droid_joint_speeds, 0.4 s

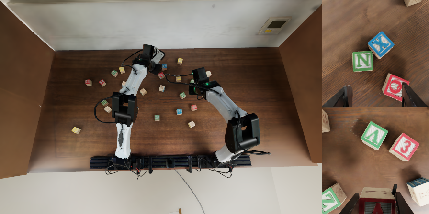R joints 16 103 73 -37 8 19, 412 -158 91, 41 -2 -91, -3 -100 1, 29. L joints -15 136 118 -40 12 19, 561 67 92, 45 -33 -83, -57 -82 2, 46. Camera 38 53 933, 30 0 -95, -1 -100 0

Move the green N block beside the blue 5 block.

[0.00, 0.00, 0.00, 0.00, 0.00, 0.00, 1.00, 0.00, 0.02, 0.03, -0.01, -0.01, -0.01, 0.54]
